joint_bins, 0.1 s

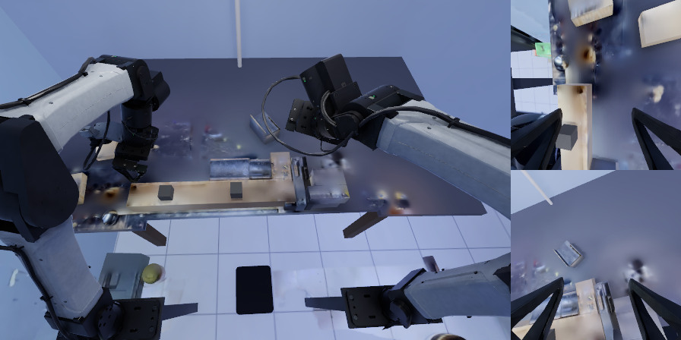R joints 30 93 76 -39 21 42, 389 -154 177, 63 -4 -77, -26 -95 -17, 91. L joints -12 120 100 -86 -16 -103, 342 283 95, -19 32 -93, 98 1 -19, 97. Camera 26 12 612, 48 -4 -87, -5 -100 2

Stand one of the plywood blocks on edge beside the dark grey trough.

128 128 128 128 128 128 238 130 127 121 132 116 127 255
